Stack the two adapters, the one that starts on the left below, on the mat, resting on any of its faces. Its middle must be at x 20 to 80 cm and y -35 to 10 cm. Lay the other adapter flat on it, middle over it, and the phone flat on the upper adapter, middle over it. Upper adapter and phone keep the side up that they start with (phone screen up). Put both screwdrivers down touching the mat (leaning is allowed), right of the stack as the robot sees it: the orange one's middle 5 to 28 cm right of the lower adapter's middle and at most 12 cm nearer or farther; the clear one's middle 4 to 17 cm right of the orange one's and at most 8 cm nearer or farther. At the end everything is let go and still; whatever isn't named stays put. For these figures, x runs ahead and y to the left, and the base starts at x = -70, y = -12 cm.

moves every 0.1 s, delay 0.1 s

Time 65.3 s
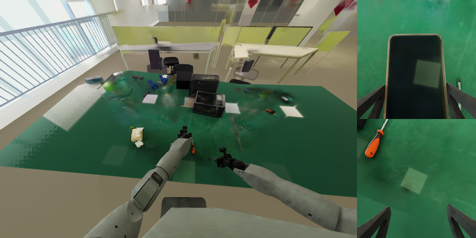C551 R578710314481582554594500533076e649612212 L510723370496582557600502505082e463645248 E500551

L501501499500500499514
L501500499500500499509
L501500499500500500508
L498501499
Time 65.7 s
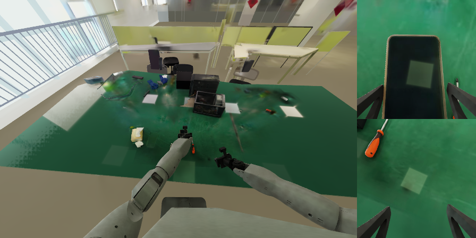C551 R578710314481582554594500533076e649612212 L511722371497582557600500505088e463645248 E500551

L498501499
L498501499
hold
L498487500
L499474500
L488477493500503499500
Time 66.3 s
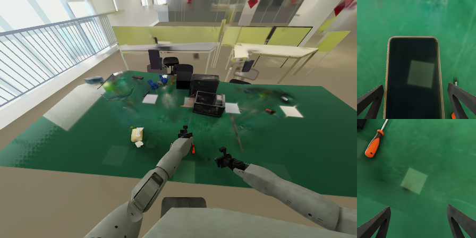C551 R578710314481582554594500533076e649612212 L511719371496582557600501505089e462646247 E500551

L474489485500505499500
L463502482499504501500
L458510478498504502461
L464507478499506500461
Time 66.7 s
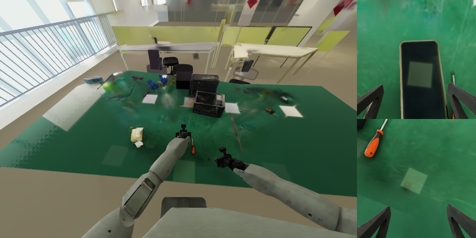C551 R578710314481582554594500533076e649612212 L505713367501582558600500498083e452648242 E500551

L465503480500507500475
L462506480500507501500
L461509479500507501500
L462511478499507501500
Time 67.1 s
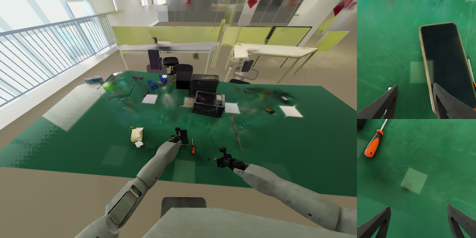C551 R578710314481582554594500533076e649612212 L493714360508581558599499489049e437648235 E500551

L465514479499506502500
L469514483500505502500
L477511488500504501500
L486513493
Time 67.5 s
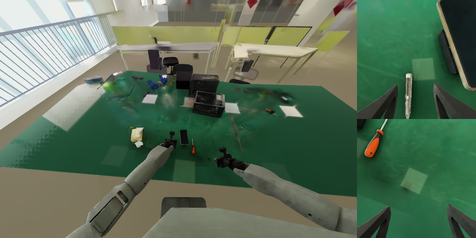C551 R578710314481582554594500533076e649612212 L481719352511582556598500480050e424646230 E500551

L492514497
L498514497500501500500e497498503
L498512498e497498503
L497508500
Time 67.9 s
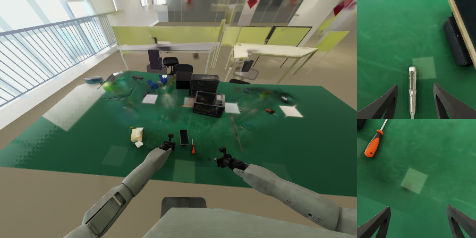C551 R578710314481582554594500533076e649612212 L479725349513582555598500478050e422646229 E500551

L494504504
L495501504
L497503502
L498505502
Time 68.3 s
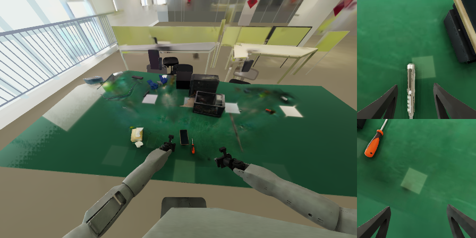C551 R578710314481582554594500533076e649612212 L479727349513582555598499478050e422646230 E500551

L498507502
L498504502
hold
L501498502
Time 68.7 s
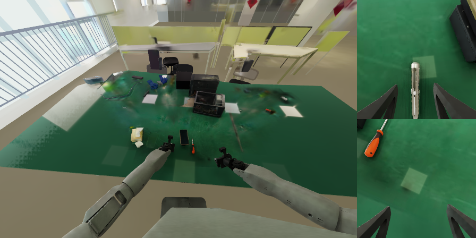C551 R578710314481582554594500533076e649612212 L477730349512583555598500479050e422646230 E500551

L501498502
L500499502
hold
hold
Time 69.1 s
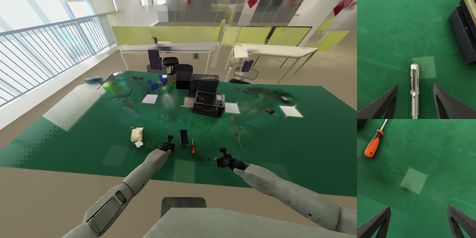C551 R578710314481582554594500533076e649612212 L477729350512582555598500478050e422645230 E500551

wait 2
L500510499501501500500
L498520499
L497523497500500501494
L498520498499500501494
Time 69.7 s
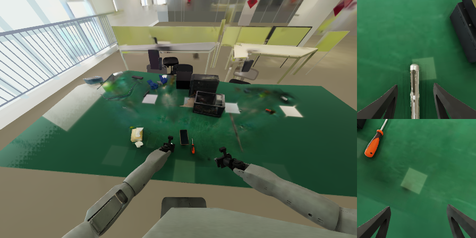C551 R578710314481582554594500533076e649612212 L477734350513582556597500477049e423646231 E500551

L501512500500500500489
L501506503500500500492
L500502502500500500461
L500500501500500500465
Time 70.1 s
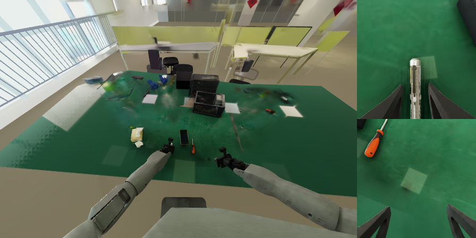C551 R578710314481582554594500533076e649612212 L477739349513582556597500477028e425646232 E500551

L499501500500500500481
L499501499500500500488
L499501499500500500488
L499501499500500500488
L499496499
L499491499
L499474500
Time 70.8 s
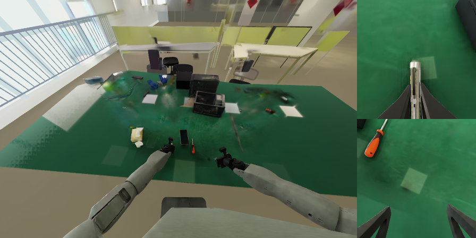C551 R578710314481582554594500533076e649612212 L478738350513582556597500477013e425646232 E500551

L498459500
L495471500
L495490500
L495503497e502502496
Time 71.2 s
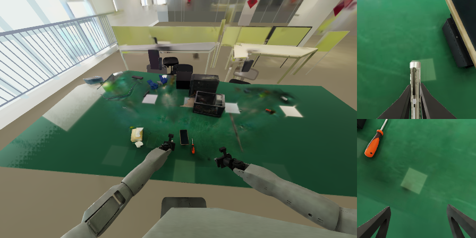C551 R578710314481582554594500533076e649612212 L478725351514581557597500477013e421645230 E500551

L499503497e503502496
L499503497
L501501498
hold
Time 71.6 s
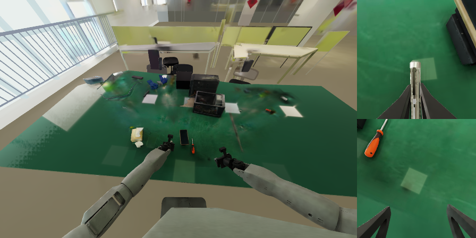C551 R578710314481582554594500533076e649612212 L477726350513581557597500477013e421645229 E500551

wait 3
L504486500
L508473500
L519470502501499499490
L525476501
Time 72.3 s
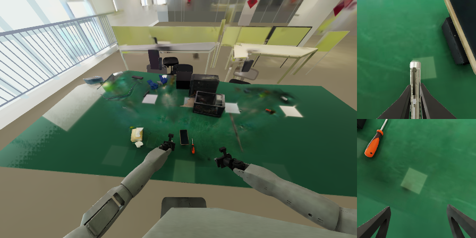C551 R578710314481582554594500533076e649612212 L479721350513582556597501477013e422646229 E500551

L534484501500498499490
L538490500
L542494500500499499490
L540497500500498499490
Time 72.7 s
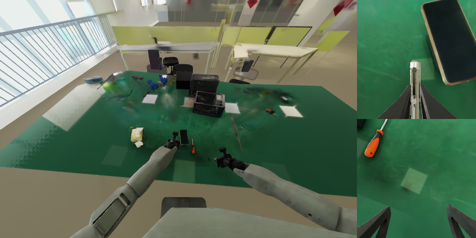C551 R578710314481582554594500533076e649612212 L491715350511582557598501480013e429648229 E500551

L539498501
L539498502e525502511
L538498503501499500490e524501511
L537497505501498500490
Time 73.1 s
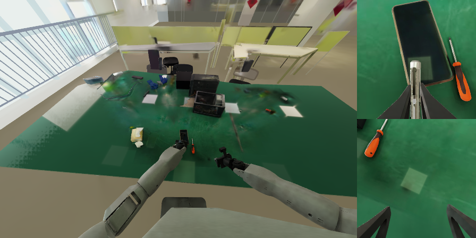C551 R578710314481582554594500533076e649612212 L506715349510582556598500481013e439650231 E500551

L537497504
L539497503500498499490
L539497502
L539498503501498499490
